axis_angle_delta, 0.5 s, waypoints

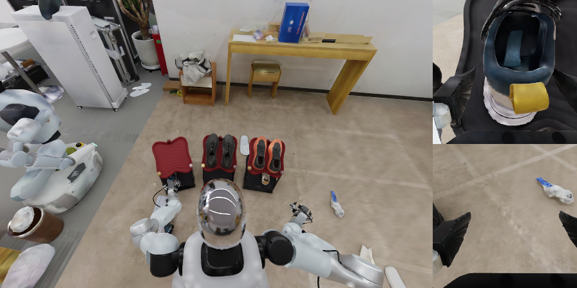R 295 -596 329, 62 -63 -47, -71 -70 0, 93. L 653 352 178, 93 21 -32, 22 -98 0, 84. Camera -128 24 1557, 64 -4 -77, -7 -100 0

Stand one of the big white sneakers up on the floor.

right position: 0.0 0.0 0.0; gripper: 9.4
left position: -10.7 -3.1 2.1; rotation: 0.10 0.20 -0.97 5.3; gripper: 8.4
